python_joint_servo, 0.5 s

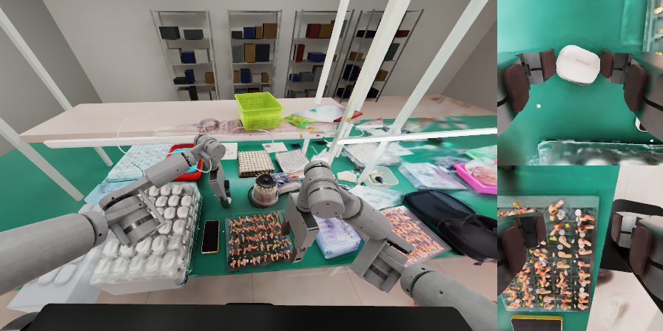R joints 143 -93 33 103 53 -126 -18, 368 -175 86, 0 0 -100, -99 -14 0, 101. L joints -142 -100 141 -54 -35 88 38, 643 129 31, 8 -14 -99, -99 -7 -7, 65. Torso joints 330. Base. Camera 60 -1 818, 76 1 -65, 1 -100 0
right.servo_j([2.498, -1.623, 0.583, 1.795, 0.933, -2.200, -0.312])
right.gripper.move(0.101)
left.servo_j([-2.473, -1.746, 2.458, -0.944, -0.617, 1.528, 0.665])
left.gripper.move(0.065)
torso.move(0.330)
base.move(0.000, 0.000, 0.000)

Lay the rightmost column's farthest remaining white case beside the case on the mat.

left.servo_j([-2.468, -1.730, 2.505, -0.936, -0.653, 1.495, 0.656])
left.gripper.move(0.086)
base.move(0.000, 0.000, -0.001)
